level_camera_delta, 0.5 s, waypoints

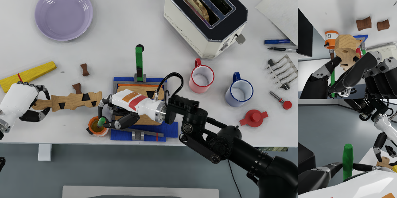R -127 1050 177, -84 27 -47, -53 -17 83, 15, tips -49 112 194, -57 151 212, -54 106 159, -75 108 152, -95 111 146. L -294 1133 245, 78 63 6, 0 -10 100, 21, tips 34 114 188, 39 169 196, 42 129 142, 58 138 132, 77 145 123. Camera 1260, 0 97 22, 100 0 0

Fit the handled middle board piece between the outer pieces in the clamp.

R500500500500500500485t500500500i500500500 L559520522482482494479t500500500i500500500r500500500
